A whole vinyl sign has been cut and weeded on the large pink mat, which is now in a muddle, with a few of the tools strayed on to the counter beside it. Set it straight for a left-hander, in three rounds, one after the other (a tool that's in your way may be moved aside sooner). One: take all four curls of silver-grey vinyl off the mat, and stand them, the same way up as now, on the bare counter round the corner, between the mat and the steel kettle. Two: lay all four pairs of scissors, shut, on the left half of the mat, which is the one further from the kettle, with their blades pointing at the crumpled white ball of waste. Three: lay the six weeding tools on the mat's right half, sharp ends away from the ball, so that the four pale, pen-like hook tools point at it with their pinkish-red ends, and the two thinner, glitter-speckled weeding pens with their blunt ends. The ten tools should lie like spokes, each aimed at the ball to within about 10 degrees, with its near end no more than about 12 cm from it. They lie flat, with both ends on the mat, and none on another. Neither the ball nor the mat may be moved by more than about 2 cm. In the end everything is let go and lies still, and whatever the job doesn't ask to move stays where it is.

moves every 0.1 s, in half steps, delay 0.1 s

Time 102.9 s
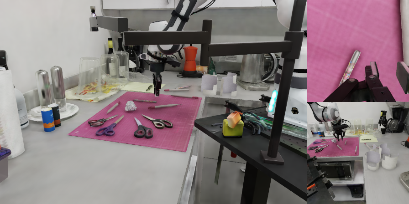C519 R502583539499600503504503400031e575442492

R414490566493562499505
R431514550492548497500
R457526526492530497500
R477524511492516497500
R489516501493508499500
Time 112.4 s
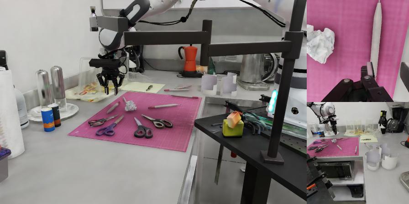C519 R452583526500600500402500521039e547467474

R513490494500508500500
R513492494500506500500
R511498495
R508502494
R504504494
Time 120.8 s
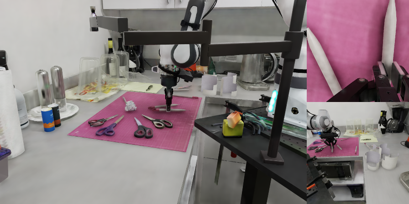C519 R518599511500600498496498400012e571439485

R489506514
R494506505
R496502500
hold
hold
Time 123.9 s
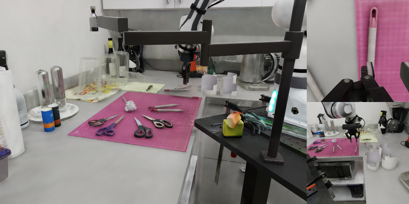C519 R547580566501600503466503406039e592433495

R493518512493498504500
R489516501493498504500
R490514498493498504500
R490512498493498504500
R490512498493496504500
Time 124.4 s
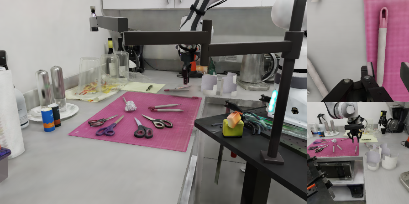C519 R547581567501600502465502406039e592435497

R493512499495496503500
R493510499
R496506500
hold
hold
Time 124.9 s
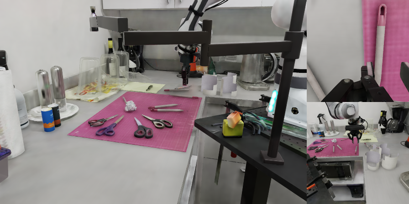C519 R545583567500600500467499406039e592436498

R502496499
R502496499
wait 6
R501514497
R501530497499502498500
R500552496
R499566498
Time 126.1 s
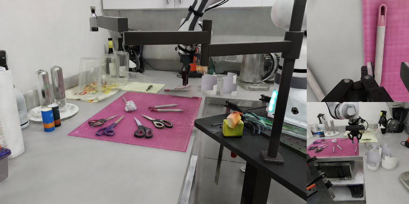C519 R546584567500600499467499406039e591438500

R495570503502504499500
R492566511504504500500
R491558513505504502500
R492548515506504499500
R495540516506504499500
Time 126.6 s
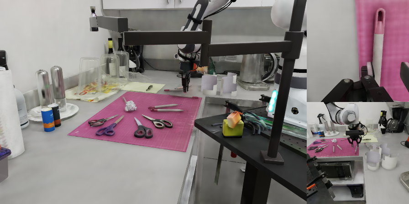C519 R546594565500600497467497406039e590443503

R495536516506504499500
R496528515506504499500
R496528515506504499500
R495528513506504499500
R495530513506504499500
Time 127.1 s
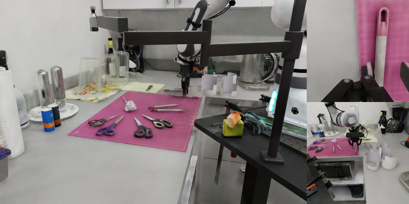C519 R546597565500600497466497406039e589445505

R497526513506504499500
R497522513506504499500
R497518513506504499500
R497514513506504499500
R497514513506504499500
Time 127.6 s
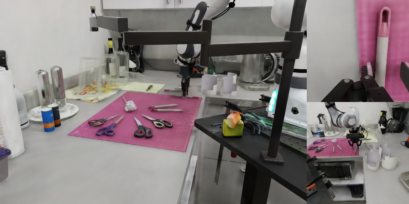C519 R546599566499600497466497406039e588447506

R498512510506502499500
R499510507
R500506504
hold
hold
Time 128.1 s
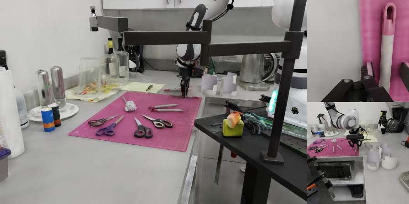C519 R545600567499600500465499406039e587448506

hold
hold
hold
hold
R499498498500500500461
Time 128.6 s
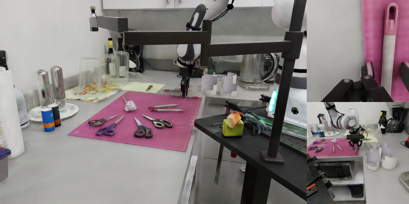C519 R545600567500600500465500406039e587448506

R499498498500500500461
R499498498500500500464
R501500497500500500474
R501500497500500500484
R501500497500500500487
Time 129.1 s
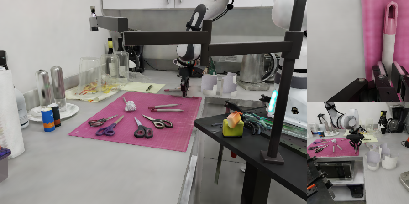C519 R545600567500600500465500406013e586448506

R498488496500502500487
R496476495500504500487
R465452493500522500490
R436430487497538499490
R391428478497562499490
R362436472497580499490
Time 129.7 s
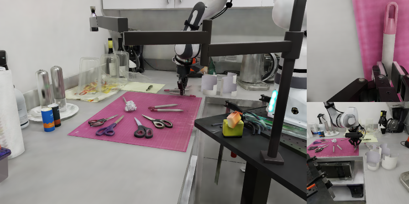C519 R538595567499600501450501413013e583447502

R341458467497592499490
R335478467496598500490
R335494472496602500490
R336506480496602500490
R339522485495602498490
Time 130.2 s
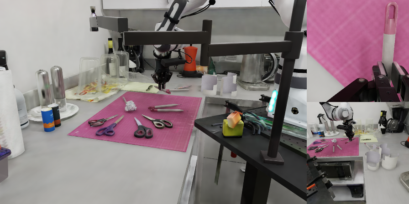C519 R507588560499600502409500459013e569449492

R338532488495600498490
R361546493496584500490
R380556496496568500490
R423558502496544500490
R456554506494526501490
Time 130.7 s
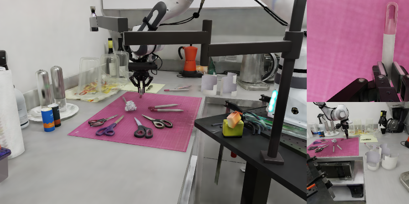C519 R483594556500600503400500508013e556462488

R477542507494514501490
R487528506494508501490
R489514501494504501490
R490504498492504502490
R491500495492504502490
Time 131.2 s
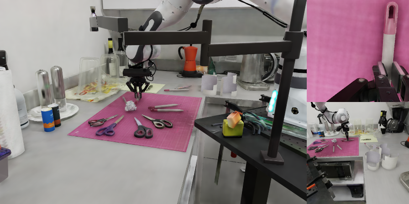C519 R481600558500600503401500513013e553470488

R493500495492502502490
R495502494492502502490
R496502493491502500490
R496502495494502501490
R497502499
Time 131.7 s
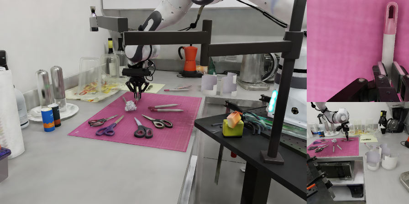C519 R481600557500600501401500515013e553471488

R497502499
hold
hold
hold
hold
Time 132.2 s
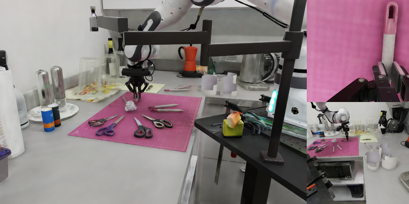C519 R480600557500600500401500515013e553471489

hold
R502498499500500500517
R502496499500500500517
R500486500500500500517
R500476500500500500509
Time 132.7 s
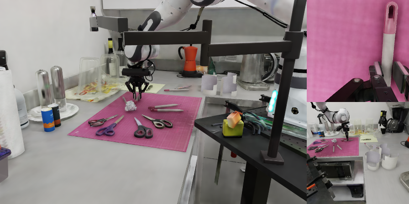C519 R480600557500600500401500515029e554471489

R513446509500508500500
R526418516499518498500
R562402541499542498500
R593396557497566499500
R624422571497586499509
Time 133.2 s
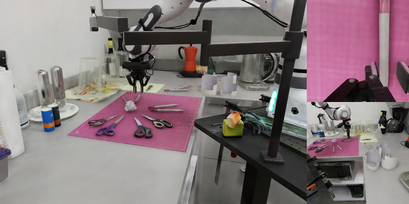C519 R485589565499600501404499529030e556466490

R638448577497596499509
R643474579497602499507
R642490580497604499500
R637496580497606499500
R634496582497606499500
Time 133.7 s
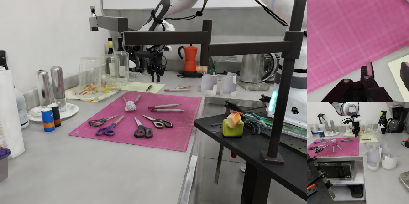C519 R510583585500600500439500579039e562460494

R625498581499602498500
R617502581499598498500
R586506562499578498500
R559508547500558500500
R526508525502536499500
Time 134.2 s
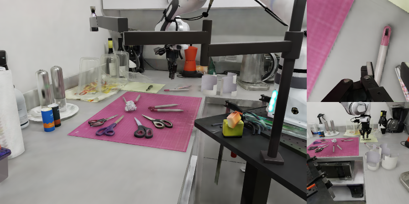C519 R532581600499600500488500599039e567461500

R507506510501522497500
R499504503501514497500
R498504501501510497500
R500504500501508497500
R503504501499508498500
